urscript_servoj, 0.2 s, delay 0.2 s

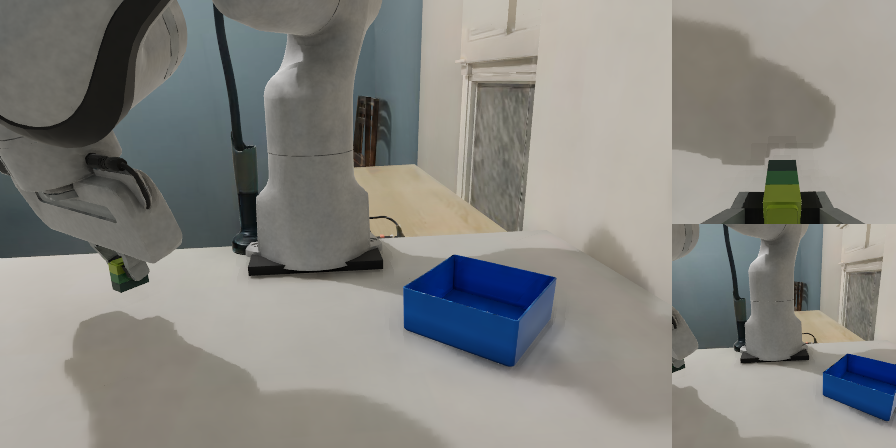R joints -128 -52 104 -165 72 122 -12, 149 -194 60, -24 19 -95, -64 -77 0, 15. Camera 601 -3 233, -95 5 -30, 6 100 -3
servoj([-2.2347, -0.9054, 1.8130, -2.8740, 1.2495, 2.1311, -0.2117])
rq_move(205)

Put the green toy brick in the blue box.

servoj([-1.8710, -0.8212, 1.7226, -2.8903, 1.2399, 2.1542, 0.0443])
rq_move(255)
